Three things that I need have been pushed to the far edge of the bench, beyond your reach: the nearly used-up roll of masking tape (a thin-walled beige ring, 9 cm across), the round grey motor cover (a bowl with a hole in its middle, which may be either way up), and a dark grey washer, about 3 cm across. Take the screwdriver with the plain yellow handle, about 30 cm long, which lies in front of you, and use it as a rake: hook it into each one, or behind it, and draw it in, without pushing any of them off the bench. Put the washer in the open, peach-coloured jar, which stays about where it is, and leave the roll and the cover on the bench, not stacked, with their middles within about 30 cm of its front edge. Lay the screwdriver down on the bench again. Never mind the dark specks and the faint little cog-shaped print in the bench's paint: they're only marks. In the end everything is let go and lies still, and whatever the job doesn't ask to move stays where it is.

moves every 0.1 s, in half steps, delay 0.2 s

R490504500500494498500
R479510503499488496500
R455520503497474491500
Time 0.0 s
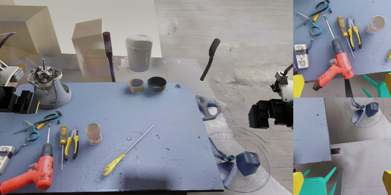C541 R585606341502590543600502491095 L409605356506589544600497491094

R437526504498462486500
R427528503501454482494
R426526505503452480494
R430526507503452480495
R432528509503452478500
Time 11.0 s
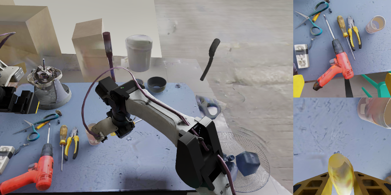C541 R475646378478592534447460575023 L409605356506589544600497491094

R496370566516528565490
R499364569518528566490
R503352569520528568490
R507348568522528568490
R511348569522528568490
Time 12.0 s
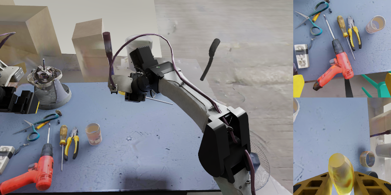C541 R483624402451568554506440580023 L409605356506589544600497491094

R523358548525518557490
R534352554526522563490
R530362541526516551490
R536358542528518553490
R538354544530518555490
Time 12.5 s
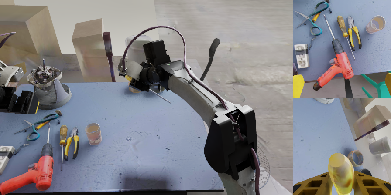C541 R489617412446554564531442575023 L409605356506589544600497491094

R545352550531522562490
R533362536530516551490
R541362537532518552490
R544362539532518554490
R553362547533522560490
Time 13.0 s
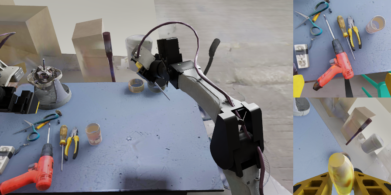C541 R498610423447538576556449565023 L409605356506589544600497491094

R565366553533526562490
R570380556533528562490
R568400557531528562490
R566422559527528561490
R562438558525526559490
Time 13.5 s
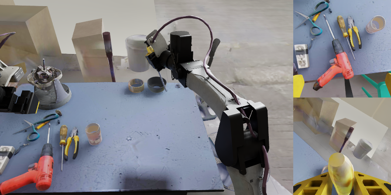C541 R508597433452515587578463550023 L409605356506589544600497491094

R548438540523520546490
R546422532528518543490
R543402523532518542490
R541394521534518540490
R540400518533516538490
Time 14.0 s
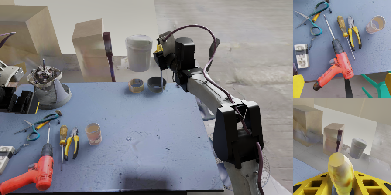C541 R516602443463507592591482538023 L409605356506589544600497491094

R533410511530512529490
R531420509526510524490
R529422507527510522490
R529420507526510524490
R531422507528510525490
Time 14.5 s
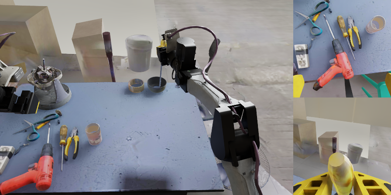C541 R519600446469500595595491531023 L409605356506589544600497491094

R531422507526510524490
R529422507527510522490
R524420502527506519490
R521420495526504514490
R517420493526504512490
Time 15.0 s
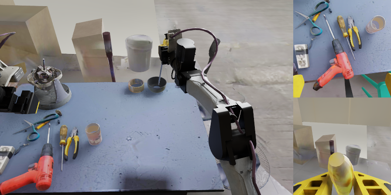C541 R521600449474497596596497526023 L409605356506589544600497491094

R517420493524504512490
R517422493524502512490
R515422492524502512490
R515424492524502512490
R515424492524502512490
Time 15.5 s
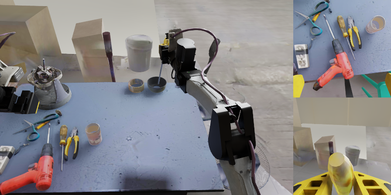C541 R522600449474496597597498525023 L409605356506589544600497491094

R515424492525502510490
R515424492525502510490
R515424492525502510490
R515424492525502510490
R515424492525502510490
R515424492525502510490
R513428492523502510490
R509440491519502509490
R505458493513500506490
R501470492510500504490
R501474492508500503490
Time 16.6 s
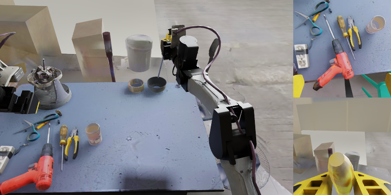C541 R523594449476489596597499524023 L409605356506589544600497491094

R501474494508500503490
R501476494508500503490
R501476494508500501490
R501476494508500501490
R501476494508500501490
R501476494508500501490
R498498502508500501490
R496524512508500501490
R495556519502500500490
